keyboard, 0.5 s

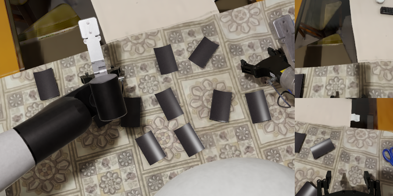R 277 981 417, -30 70 64, 90 0 43, 69. L -121 1027 395, -17 83 54, 96 1 29, 60. Camera 1080, 0 95 30, 100 0 0

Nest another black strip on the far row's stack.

L> d56 f2 w6 i1 e1 x1
